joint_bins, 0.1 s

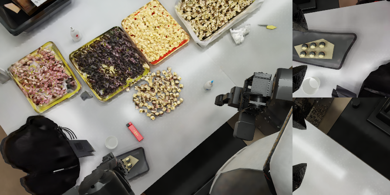R joints -41 -60 105 -143 51 56 72, 165 -179 65, 1 -1 -100, 81 59 0, 64. L joints -96 66 -131 -144 -151 -64 25, 236 257 101, -1 -1 -100, 99 -14 -1, 64. Camera 228 150 961, 16 -13 -98, -63 -78 0

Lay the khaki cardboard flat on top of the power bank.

128 128 128 128 128 128 128 179 127 128 128 127 128 128 128 178
